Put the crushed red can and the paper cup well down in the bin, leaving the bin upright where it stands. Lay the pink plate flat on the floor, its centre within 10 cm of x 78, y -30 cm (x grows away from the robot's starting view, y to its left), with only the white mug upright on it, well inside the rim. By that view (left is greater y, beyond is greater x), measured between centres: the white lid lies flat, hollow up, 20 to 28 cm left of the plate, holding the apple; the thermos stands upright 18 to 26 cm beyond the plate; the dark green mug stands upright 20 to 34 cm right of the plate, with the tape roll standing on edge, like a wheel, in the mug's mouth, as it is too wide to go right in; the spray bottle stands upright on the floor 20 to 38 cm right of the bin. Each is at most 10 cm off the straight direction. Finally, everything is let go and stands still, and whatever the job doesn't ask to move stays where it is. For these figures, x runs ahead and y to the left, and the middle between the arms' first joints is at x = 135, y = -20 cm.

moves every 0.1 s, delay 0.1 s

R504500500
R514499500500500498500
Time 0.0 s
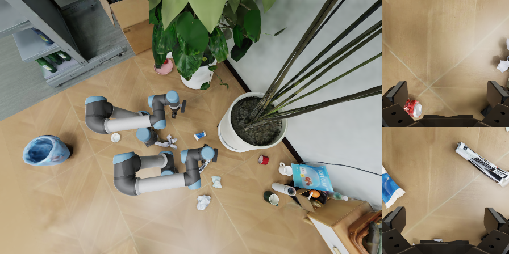C577 R523783262500600502483501401085 L470784348498600499480499402085

R531497500501500495500
R552495499502500492500
R574494497502501489500
R595493494502501486500
R615493489502501483500
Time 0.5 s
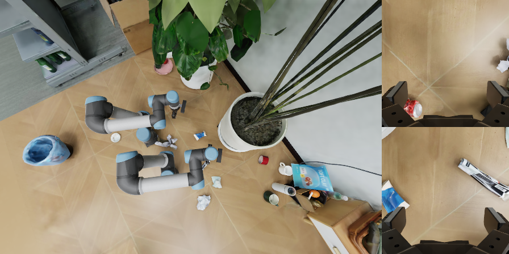C577 R537781262507600503483504402085 L470784348498600499480499402085

R632493484502501480500
R605496485501501484500
R615497480501501482500
R624499473500501480500
R600500477500501484500
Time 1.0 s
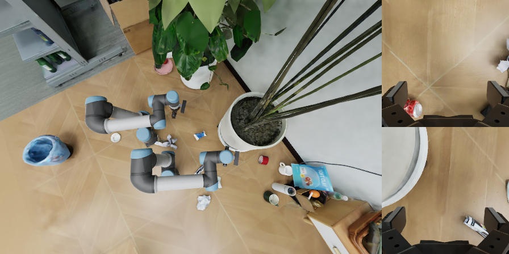C577 R572779257526596504483509402085 L470784348498600499480499402085

R614502468499501481500
R624506459499501479500
R600506466499501483500
R611509456498501480500
R617513447496501478500
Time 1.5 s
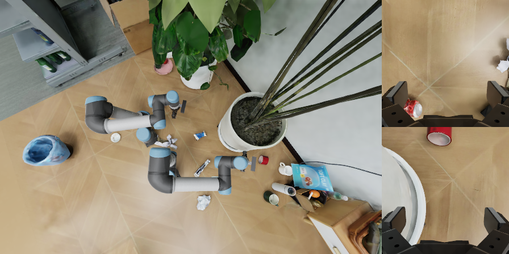C577 R606780247545589503484511402085 L470784348498600499480499402085

R593512456497501482500
R600516446496502480500
R602520439495502479500
R606525429493502477500
R583521442494502482500
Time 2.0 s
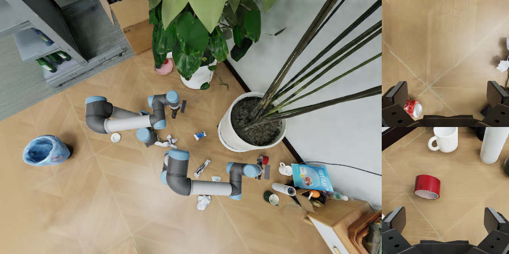C577 R637784231563577498485510402085 L470784348498600499480499402085

R579525438493502482500
R572527436493502482500
R569531432492502482500
R563533431492502482500
R554532435492503483500
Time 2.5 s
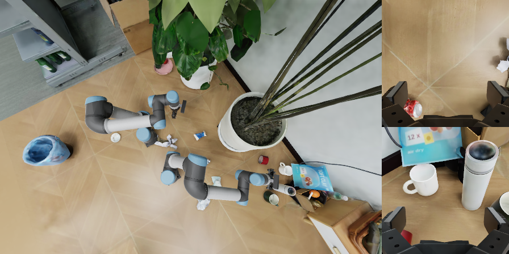C577 R661791212577563491485505401085 L470784348498600499480499402085

R544530443493502485500
R533526453494502488500
R523520466495502492500
R514515478497501495500
R508510487498501497500
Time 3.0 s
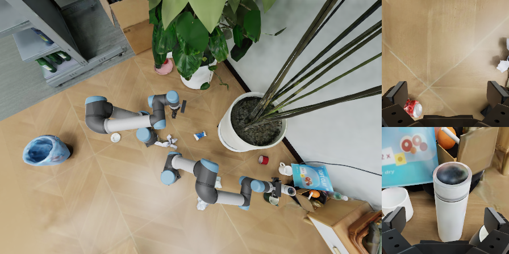C577 R672798198585551486483501401085 L470784348498600499480499402085

R504507493
R501505496
R500504497
R500504498
R500504498
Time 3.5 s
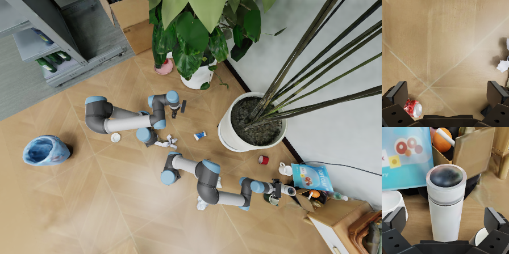C577 R673798196586549485482500402085 L470784348498600499480499402085

R500505498
R500505498
R500504498
R500504498
R500503499
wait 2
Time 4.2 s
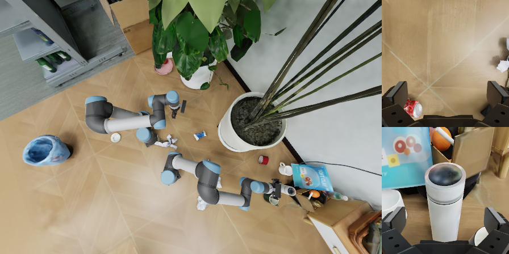C577 R673799196585550485482500402085 L470784348498600499480499402085

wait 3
R505502499
R511504498
R516506497
R519507497
R519507498
R520508498
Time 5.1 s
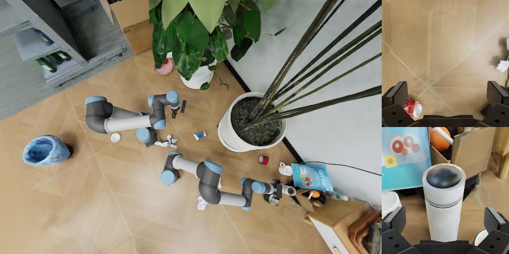C577 R677801194585550484482500402085 L470784348498600499480499402085

R520509499
R521510499
R522510499
R520509499
R519509499
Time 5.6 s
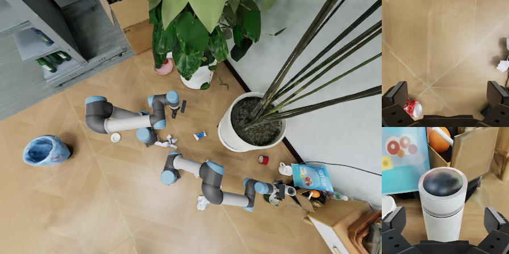C577 R683804193585550484482500402085 L470784348498600499480499402085

R518509500
R516510500
R515509500
R514509500
R513508501
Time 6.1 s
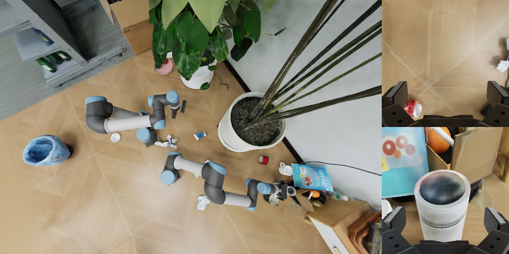C577 R688806192585550484482500402085 L470784348498600499480499402085

R512507501
R511506501
R509506501
R508505501
R508505502
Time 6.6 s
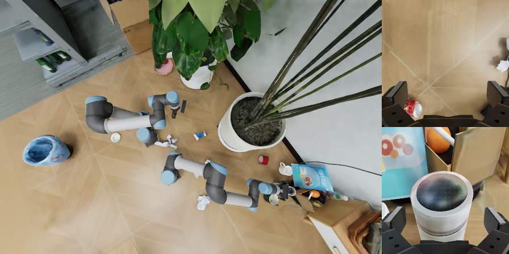C577 R691808192585550484482500402085 L470784348498600499480499402085

R507505502
R507504502
R506504502
R505503502
R505503502
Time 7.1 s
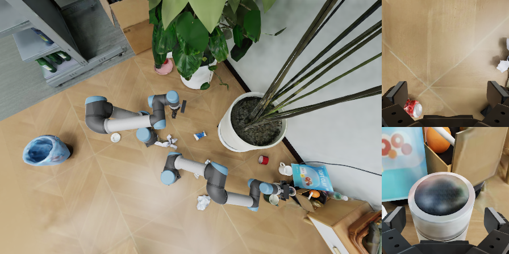C577 R693809191585550484482500402085 L470784348498600499480499402085

R504503502
R504503502
R504503502
R504503502
R504503503
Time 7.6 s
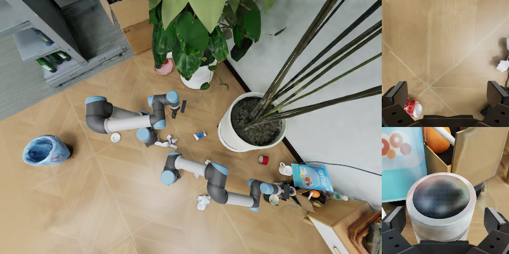C577 R694810191585550484482500402085 L470784348498600499480499402085

R504503503
R504503503
R504502502
R504502502
R503502502
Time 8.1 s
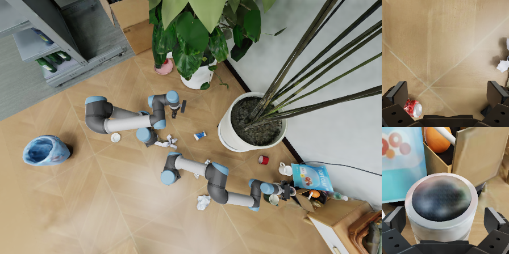C577 R695811191585550484482500402085 L470784348498600499480499402085

R502502503
R501501503
R501501503
R501501503
R500500502
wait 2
R500500501500499500460
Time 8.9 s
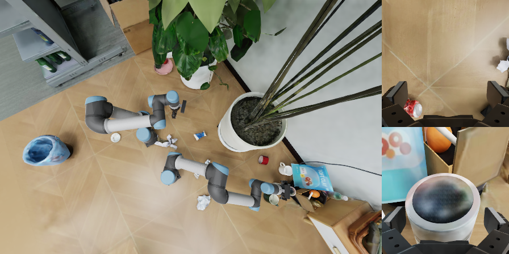C577 R696811191585550484482500402085 L470784348498600499480499402085

R500500501500499500460
R500500501500500500460
hold
R500500501500500500460
R500500501500500501460
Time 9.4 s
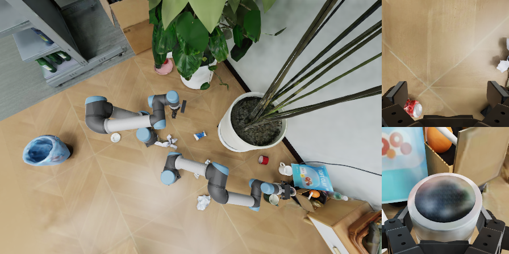C577 R696811191585550485482500402065 L470784348498600499480499402085

R500500501500500501460
R500500501500500501460
hold
hold
hold
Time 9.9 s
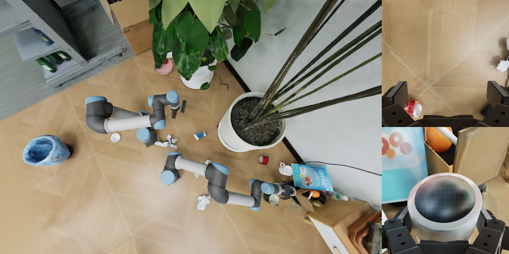C577 R696811191585550484482500402065 L470784348498600499480499402085

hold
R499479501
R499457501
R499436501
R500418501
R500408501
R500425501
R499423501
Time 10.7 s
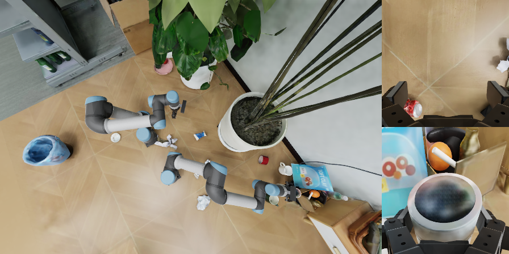C577 R696793191584551485482500402064 L470784348498600499480499402085

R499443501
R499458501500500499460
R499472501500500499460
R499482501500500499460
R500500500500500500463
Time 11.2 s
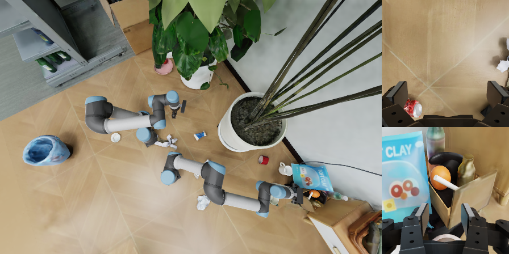C577 R696781191585551485482500402022 L470784348498600499480499402085

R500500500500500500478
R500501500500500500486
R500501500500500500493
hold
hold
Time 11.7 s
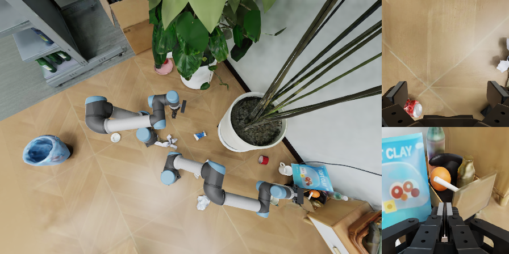C577 R696781191585551485482500402001 L470784348498600499480499402085

hold
R496505501500500500540
R491509502500500500540
R487513502500500500540
R484514503500500500540
R483514503500500499540
